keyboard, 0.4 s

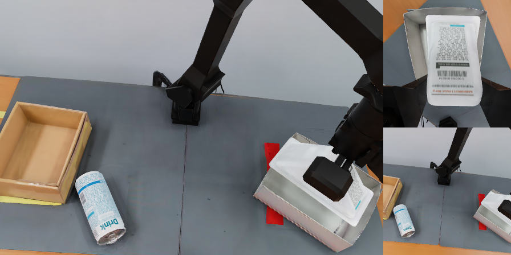R 288 524 294, -1 100 0, -63 0 -78, 57. Camera 648, 7 82 57, 100 -9 0

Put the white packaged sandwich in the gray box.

> d8 f1 w3 q2 x3
